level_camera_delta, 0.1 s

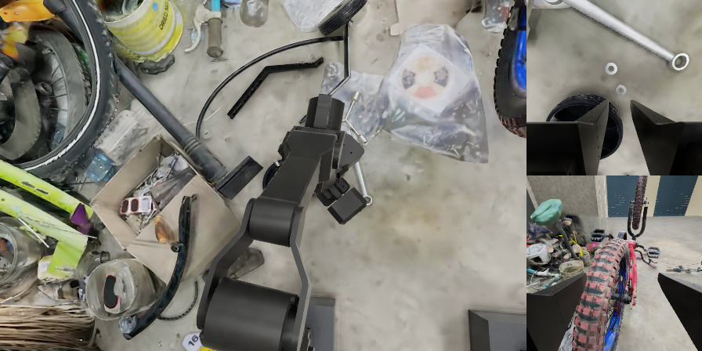R 291 195 167, 3 21 98, 100 2 -3, 86. L -44 699 121, 0 100 0, 62 0 -78, 26. Camera 743, -23 95 19, 97 23 0

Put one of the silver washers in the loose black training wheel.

R500500500 L508502499500509500501
